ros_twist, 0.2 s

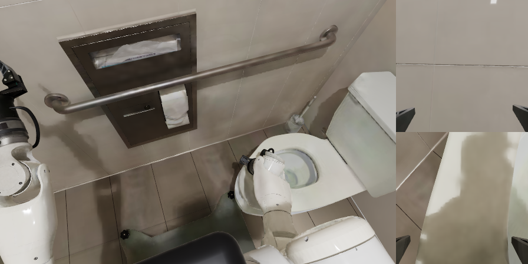R 352 -392 -350, 34 -15 -93, -74 -65 -17, 82. L 646 334 277, 93 11 35, 9 -99 6, 84. Camera 85 -29 691, 45 -16 -88, -33 -94 0

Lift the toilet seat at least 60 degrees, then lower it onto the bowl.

right_twist: {linear: {x: 0.008, y: -0.018, z: 0.048}, angular: {x: -0.53, y: 0.22, z: 0.39}}
right_gripper: {position: 0.084}
left_twist: {linear: {x: 0.000, y: 0.000, z: 0.000}, angular: {x: 0.00, y: 0.00, z: 0.00}}
left_gripper: {position: 0.084}
